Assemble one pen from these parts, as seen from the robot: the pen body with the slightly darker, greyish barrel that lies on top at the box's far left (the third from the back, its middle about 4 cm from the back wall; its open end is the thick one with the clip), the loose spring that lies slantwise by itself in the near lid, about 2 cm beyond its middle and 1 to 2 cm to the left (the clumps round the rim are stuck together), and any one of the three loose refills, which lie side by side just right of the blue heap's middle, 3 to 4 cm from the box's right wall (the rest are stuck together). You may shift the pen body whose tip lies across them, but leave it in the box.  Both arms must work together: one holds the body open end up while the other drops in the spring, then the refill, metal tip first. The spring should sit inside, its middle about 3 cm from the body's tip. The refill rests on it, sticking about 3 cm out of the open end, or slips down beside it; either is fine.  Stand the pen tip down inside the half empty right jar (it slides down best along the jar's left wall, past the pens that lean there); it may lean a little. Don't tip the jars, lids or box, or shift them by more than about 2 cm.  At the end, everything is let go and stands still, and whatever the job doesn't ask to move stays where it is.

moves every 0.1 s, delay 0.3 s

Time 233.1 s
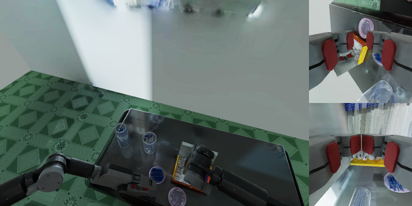C549 R552722325505597524453523415005e585619254 L500692290577564495436577503034e378619252 E500548

hold
hold
hold
hold
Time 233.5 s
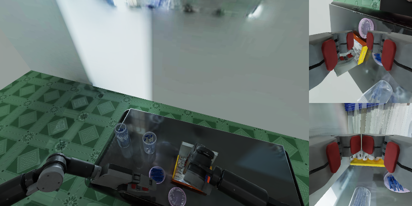C549 R552722325505597524453523415005e585619254 L500692290577564495436577503034e378619252 E500548

hold
hold
hold
hold
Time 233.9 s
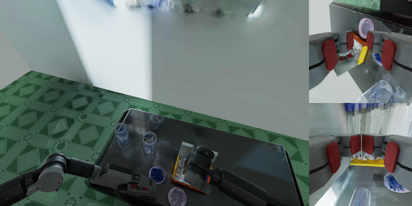C549 R552722325505597524453523415005e585619254 L500692290577564495436577503034e378619252 E500548

hold
hold
hold
hold
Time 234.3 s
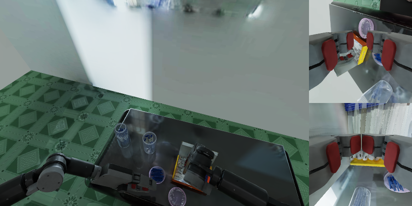C549 R552722325505597524453523415005e585619254 L500692290577564495436577503035e378619252 E500548

hold
hold
hold
hold
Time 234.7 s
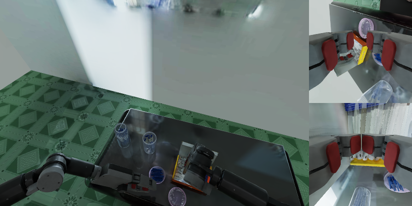C549 R552722325505597524453523415005e585619254 L500692290577564495436577503035e378619252 E500548

hold
hold
hold
hold
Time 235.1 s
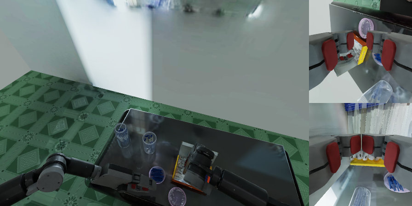C549 R552722325505597524453523415005e585619254 L500692290577564495436577503035e378619252 E500548

hold
hold
hold
hold
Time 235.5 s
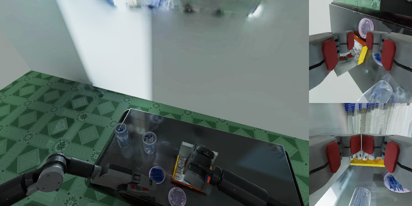C549 R552722325505597524453523415005e585619254 L500692290577564495436577503035e378619252 E500548

hold
hold
hold
hold
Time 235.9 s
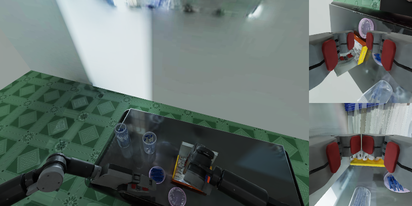C549 R552722325505597524453523415005e585619254 L500692290577564495436577503035e378619252 E500548

hold
hold
hold
hold
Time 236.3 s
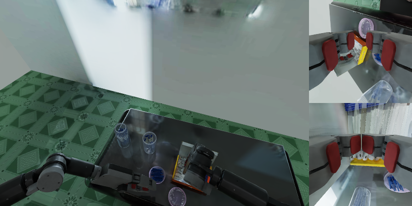C549 R552722325505597524453523415005e585619254 L500692290577564495436577503033e378619252 E500548

hold
hold
hold
hold
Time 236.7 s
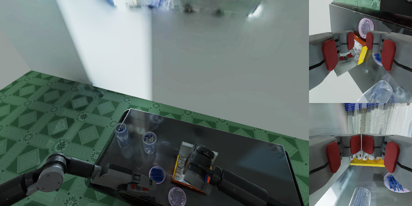C549 R552722325505597524453523415005e585619254 L500692290577564495436577503033e378619252 E500548

hold
R500494500
R500494500
R499498501
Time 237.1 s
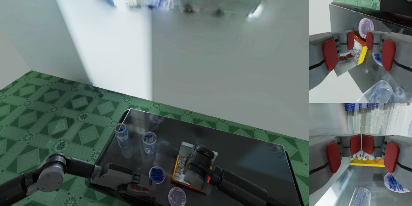C549 R552722325505597524453523415005e585619254 L500692290577564495436577503033e378619252 E500548

hold
R502500499
R504500498
R505500497
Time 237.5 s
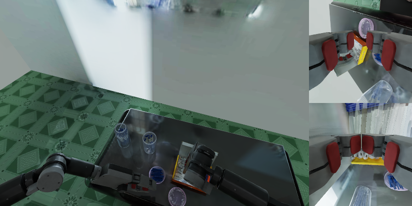C549 R552720325505597524452523415005e585619254 L500692290577564495436577503033e378619252 E500548

R504500497
R502500499
R502500499
R504501498
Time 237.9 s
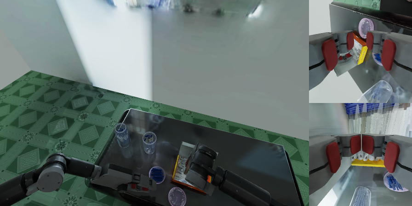C549 R553720324505597524452523415005e586620253 L500692290577564495436577503033e378619252 E500548

R504501498
R503500498
R502500499
R502500499
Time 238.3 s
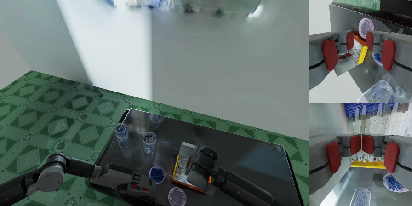C549 R554720324505597524452523415005e587620252 L500692290577564495436577503033e378619252 E500548

R502500499
R502501498
R502500498
R503500499
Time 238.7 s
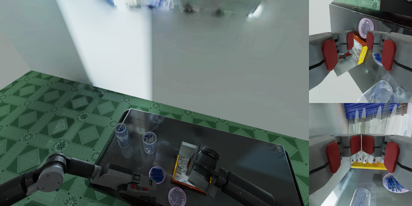C549 R555720323505597524452523415005e588621252 L500692290577564495436577503034e378619252 E500548

R502500499
hold
R501500499
R503500499
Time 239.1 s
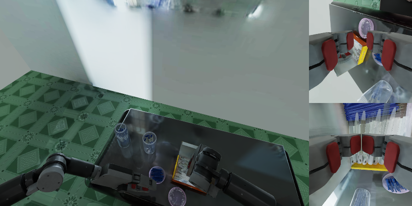C549 R556720323505597524452523415005e589621251 L500692290577564495436577503035e378619252 E500548

R503500499
R502500499
hold
hold
